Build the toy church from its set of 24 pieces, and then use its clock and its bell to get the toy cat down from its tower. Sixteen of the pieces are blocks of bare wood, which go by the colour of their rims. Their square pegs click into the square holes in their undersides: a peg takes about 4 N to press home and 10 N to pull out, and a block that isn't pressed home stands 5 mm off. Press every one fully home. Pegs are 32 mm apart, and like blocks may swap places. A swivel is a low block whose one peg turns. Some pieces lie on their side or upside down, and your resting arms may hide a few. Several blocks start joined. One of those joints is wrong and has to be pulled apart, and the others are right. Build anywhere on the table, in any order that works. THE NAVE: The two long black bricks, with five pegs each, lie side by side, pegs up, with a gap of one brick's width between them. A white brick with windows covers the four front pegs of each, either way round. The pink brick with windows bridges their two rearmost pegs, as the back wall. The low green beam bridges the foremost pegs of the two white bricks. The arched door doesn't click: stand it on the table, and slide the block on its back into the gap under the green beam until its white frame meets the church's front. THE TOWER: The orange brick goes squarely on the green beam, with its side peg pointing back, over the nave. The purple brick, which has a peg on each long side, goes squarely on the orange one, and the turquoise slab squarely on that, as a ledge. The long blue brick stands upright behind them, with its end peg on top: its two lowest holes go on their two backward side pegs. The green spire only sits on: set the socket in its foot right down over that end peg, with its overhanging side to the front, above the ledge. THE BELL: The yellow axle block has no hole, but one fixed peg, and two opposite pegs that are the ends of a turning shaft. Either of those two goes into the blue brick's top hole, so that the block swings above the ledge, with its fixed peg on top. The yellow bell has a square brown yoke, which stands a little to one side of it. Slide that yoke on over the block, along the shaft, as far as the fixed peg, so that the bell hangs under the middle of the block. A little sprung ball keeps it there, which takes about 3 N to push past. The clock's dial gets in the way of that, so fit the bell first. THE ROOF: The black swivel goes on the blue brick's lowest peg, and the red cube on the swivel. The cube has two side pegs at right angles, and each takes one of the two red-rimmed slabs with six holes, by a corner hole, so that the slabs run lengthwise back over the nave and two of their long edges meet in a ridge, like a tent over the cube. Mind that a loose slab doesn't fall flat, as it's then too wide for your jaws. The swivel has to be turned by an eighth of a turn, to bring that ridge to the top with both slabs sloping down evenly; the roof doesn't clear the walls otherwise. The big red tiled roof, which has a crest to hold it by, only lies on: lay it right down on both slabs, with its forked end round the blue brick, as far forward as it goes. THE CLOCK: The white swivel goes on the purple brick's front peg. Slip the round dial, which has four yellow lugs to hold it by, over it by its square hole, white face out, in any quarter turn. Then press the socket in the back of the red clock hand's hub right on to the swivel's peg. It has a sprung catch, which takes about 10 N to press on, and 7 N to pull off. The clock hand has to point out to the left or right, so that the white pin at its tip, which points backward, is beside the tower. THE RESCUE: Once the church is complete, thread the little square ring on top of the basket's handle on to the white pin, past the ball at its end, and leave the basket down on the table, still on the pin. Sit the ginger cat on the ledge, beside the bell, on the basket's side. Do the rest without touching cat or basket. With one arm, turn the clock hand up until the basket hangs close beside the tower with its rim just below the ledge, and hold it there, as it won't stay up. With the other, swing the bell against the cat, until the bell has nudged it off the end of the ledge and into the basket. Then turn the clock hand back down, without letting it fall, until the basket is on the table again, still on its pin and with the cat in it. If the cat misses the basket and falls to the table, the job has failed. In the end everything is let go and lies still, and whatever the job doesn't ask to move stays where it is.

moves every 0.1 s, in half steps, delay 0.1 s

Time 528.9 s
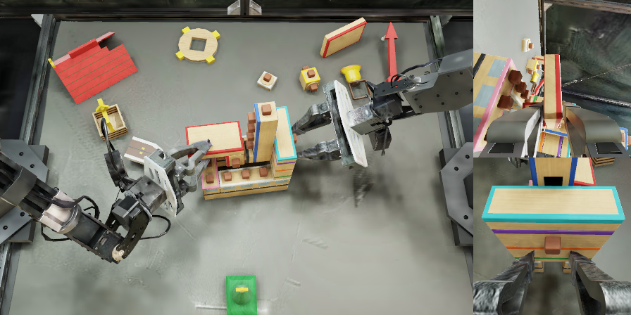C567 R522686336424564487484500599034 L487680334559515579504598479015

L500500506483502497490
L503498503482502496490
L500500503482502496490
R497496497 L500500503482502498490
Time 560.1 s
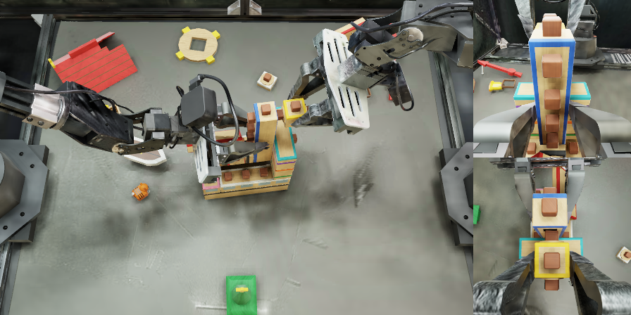C567 R519657336452588493486500599031 L510670335596525514486500599031

R489486491500498506490
R490486490500498506490
R490484490500496506490
R489484491500498506490
R490484490500498506490
R492486491500498506490
R489484491499498507490
R490486490500498506490
R490484490500498506490
R489484491499498507490
R490484490499498507490
R490484490499498507490
R490484490499498507490
R490484490499498507490
R490484490499498507490
R490484490499498507490
R496486493
R500488494499498504490
R503488494
R509492497
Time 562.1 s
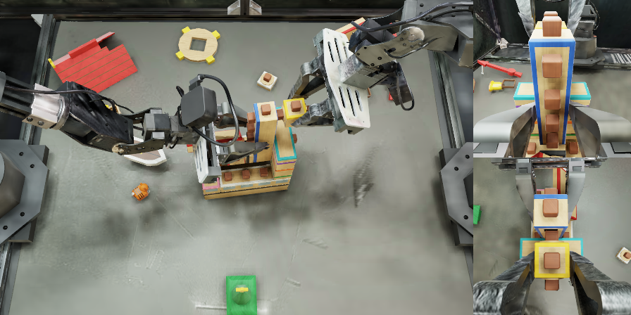C567 R519656336452587493486500599031 L510670335596525514486500599031

R509494497
R511498500
R516504502
R517506503501500499490
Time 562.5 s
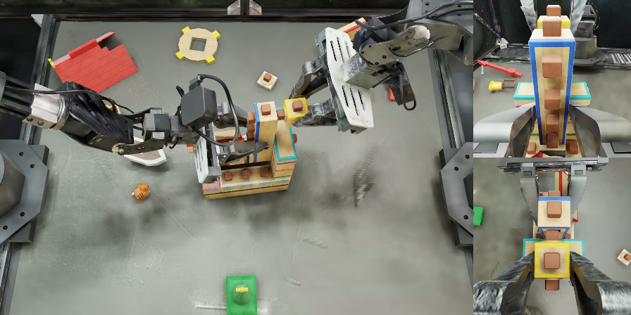C567 R520655335450586492485500599031 L510670335596525514486500599031

R517504506
R518506504
R517506506500500497490
R514506506
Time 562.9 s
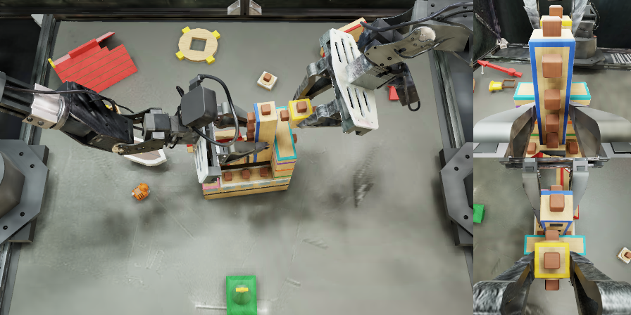C567 R521655335450587492484500599031 L510670335596525514486500599031

R511504506
R506506506
R500504503
R500504503
R497504503
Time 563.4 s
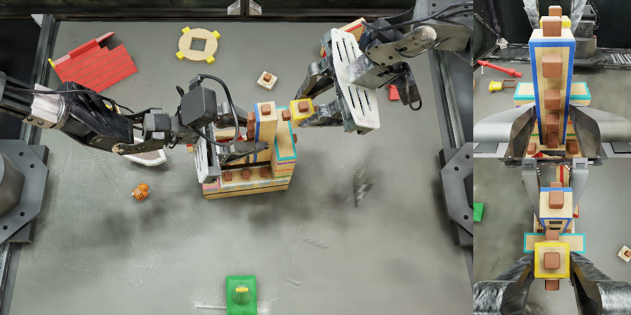C567 R522656335451587492484500599031 L510670335596525514486500599031

R493502501
R494500503
R496500504
hold
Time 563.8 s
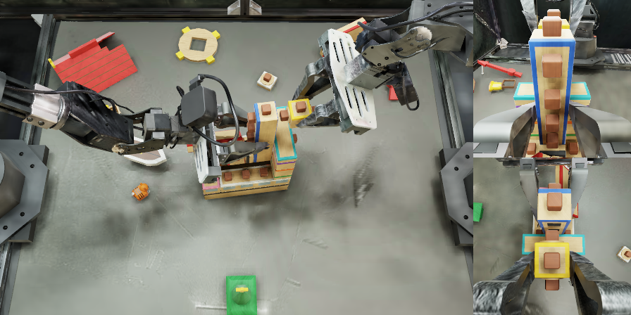C567 R521656336451587492485500599031 L511670335596525514486500599031

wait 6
R500500500
R497500500
R497498500
R497498500
R496500499
hold
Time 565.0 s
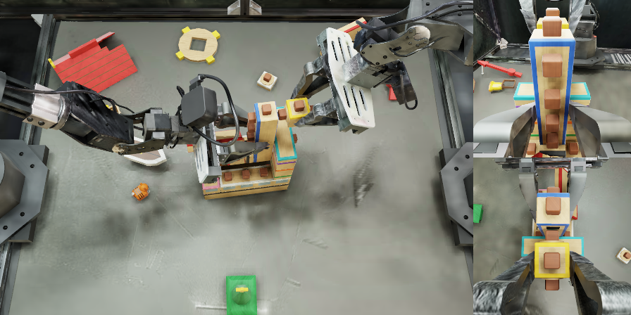C567 R520656336451587492485500599031 L511670335596525514486500599031

hold
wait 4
R499498499
R499498499
R497498497
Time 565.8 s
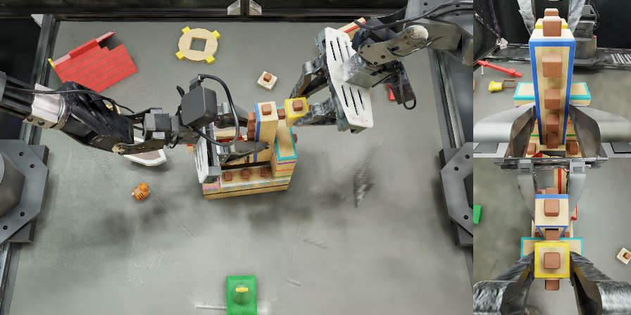C567 R520656336451587493485500599031 L511670335596525514486500599031

R497500497
R496502496
R496500496
R494498494
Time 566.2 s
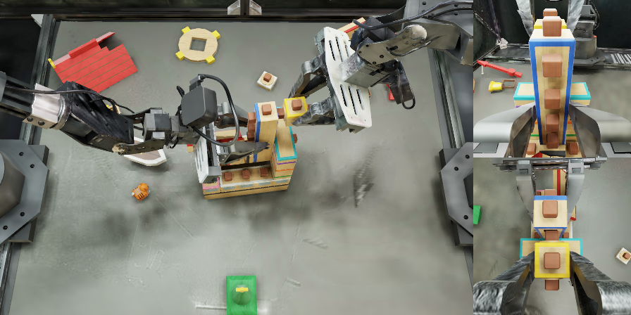C567 R520656336451587493485500599031 L511670335596525514486500599031

R493498493
R493500493
R493498493
R492498494
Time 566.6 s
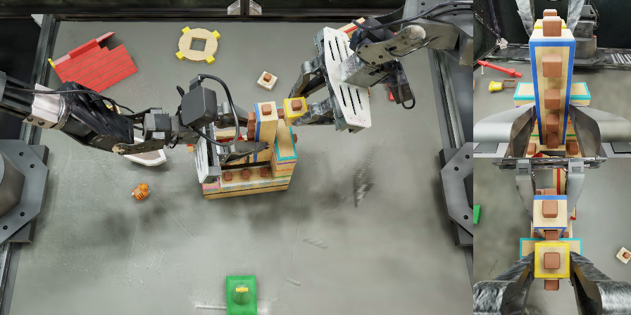C567 R520656336452587493485500599031 L511670335596525514486500599031

R492498494
R492498494
R492498494
R490496493
R492496494
R492496494
R492496494
R492496494
R492496494
R492498494
R492496494
R493498496
R492496494
R492498494
R492498494
R492498494
R492498494
R493498493
R493498493
R494498491
R493496493
R494496491
R496496490500498500490
R497498491
R494496491
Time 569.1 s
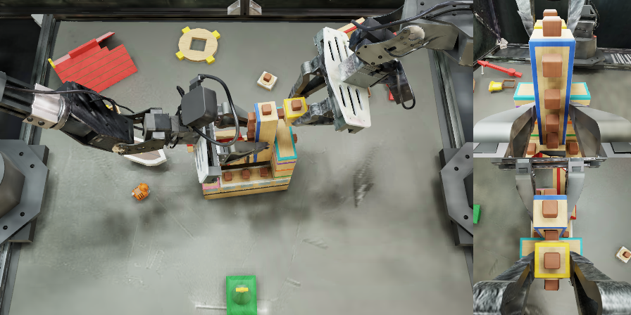C567 R520656336453588493486500599031 L511670335596525514486500599031

R496496493
R496498490
R496498493
R496496493
R496498493
R496496493
R496496493
R496496493
R496496493
R496496493
R496496493
R497496491
R496496493
R496496493
R497498491
R499498490
R499498490
R499498490
R499500490
R500498489497498500490
R499500487
R499498490
R499498487
R499498490
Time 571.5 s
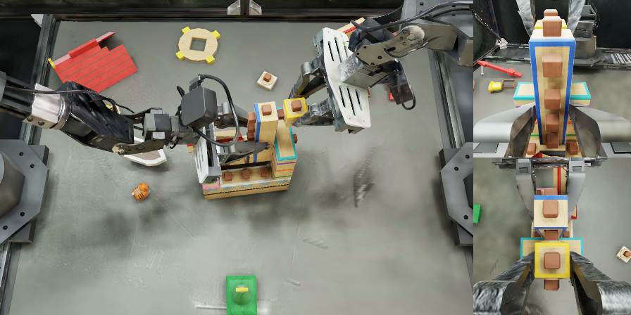C567 R520656336453588493486500599031 L511670335596525514486499599031

R500498492
R499500493
R499500493
R499500493
R500498494
R499498496
R499500496
R499500493
R499498493
R500498494
R500498494
R504498496
R511500497
R516498502
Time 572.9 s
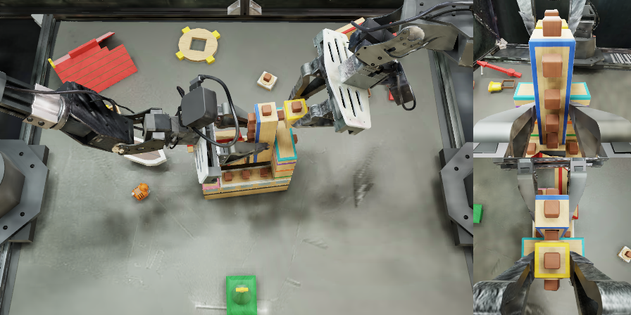C567 R520656335453588492485501599031 L511670335596525514486499599031

R514498503
R520504512499500499490
R521508516497502497490
R522510520496504496490
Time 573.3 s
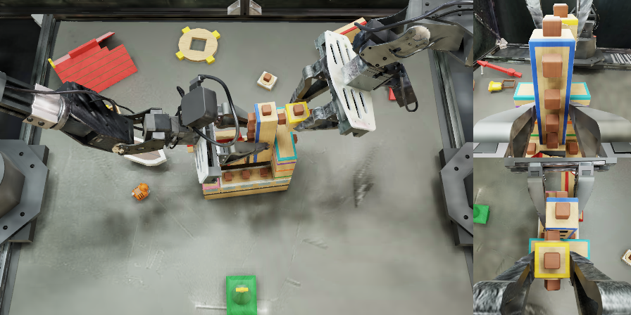C567 R520655333452587489483502598031 L511670335596525514486500599031

R524510524493506496490
R522510526490506496490
R524510527489506494490
R522510526487506493490
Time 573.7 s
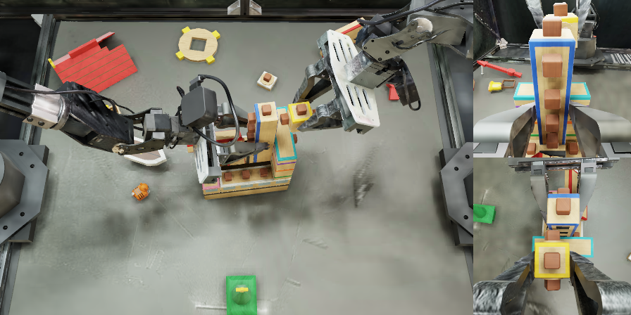C567 R521655333452586485483508598031 L511670335596525514486500599031

R517510523492506494490
R510512519494506494490
R504510516499504496490
R500508517
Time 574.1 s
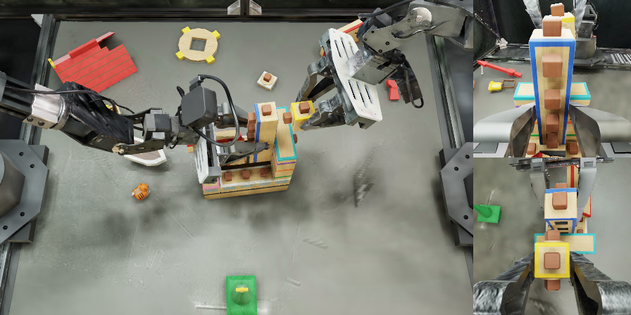C567 R522655333453586480484513598031 L511670335596525514486500599031

R501506516
R501504516
R501504516
R503506514
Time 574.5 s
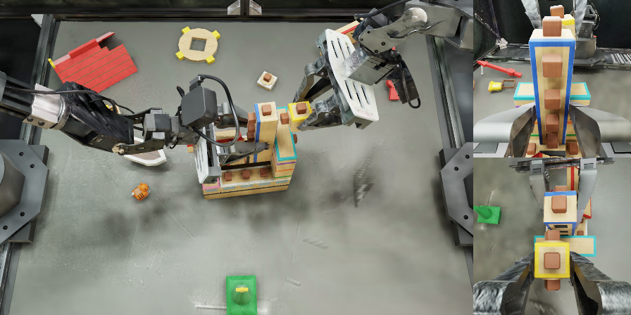C567 R521655333453586480484514598031 L511670335596525514486500599031

R504506516
R504506516
R505504517
R508504517
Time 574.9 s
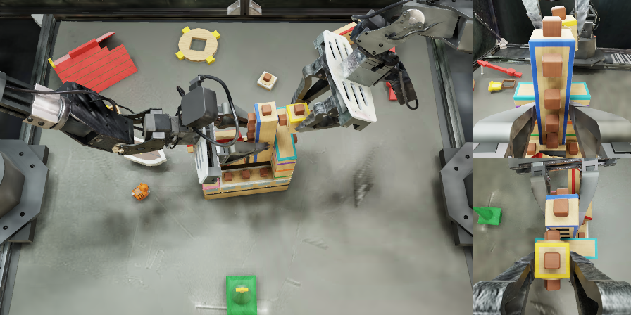C567 R520655333453586480483514598031 L511670335596525514486500599031

R507504518
R508504517
R505502514
R505502514
R504502507
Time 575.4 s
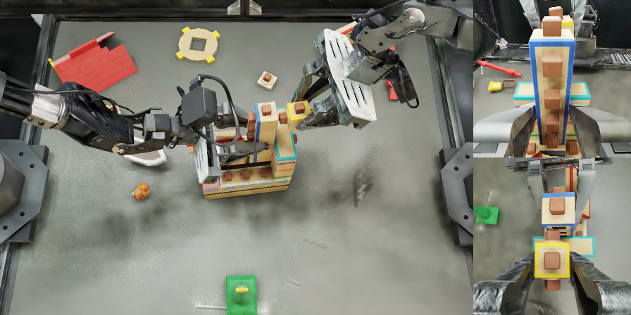C567 R521656334453586481484513598031 L511670335596525514486500599031

R501502504
hold
hold
R504500501507500501490
R506500503514500503490
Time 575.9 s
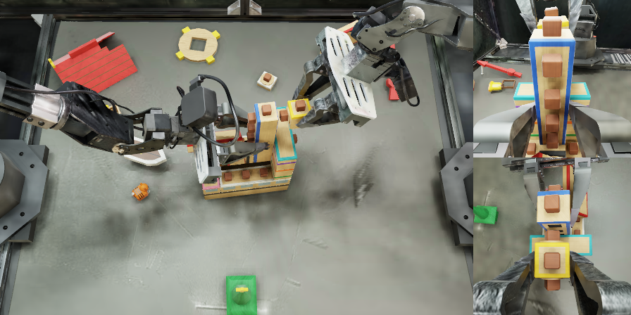C567 R521656335453587482485512598031 L511670335596525514486500599031

R510500502520500503490
R511502494523498503490
R510506496521498502490
R504504496520498503490
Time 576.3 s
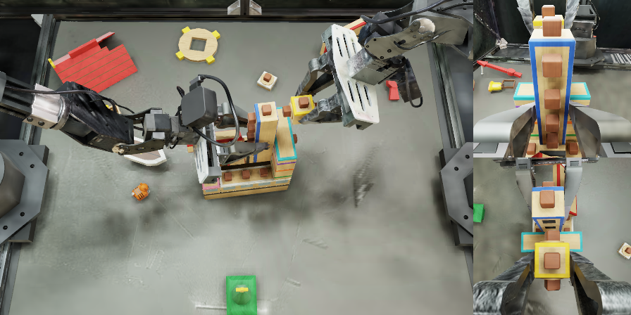C567 R522655337452587492487501599031 L511670335596525514486500599031

R503504497520498503490
R504504496520496503490
R503502497518496502490
R501504499518498502490
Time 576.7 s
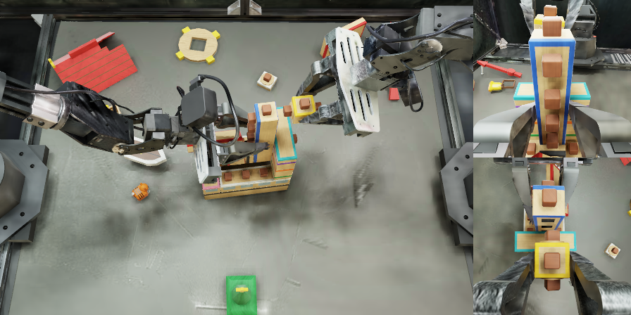C567 R522655337450586502487490599031 L511670335596525514486500599031

R500506494511498500490
R499504493506496500490
R497504494
R497504494
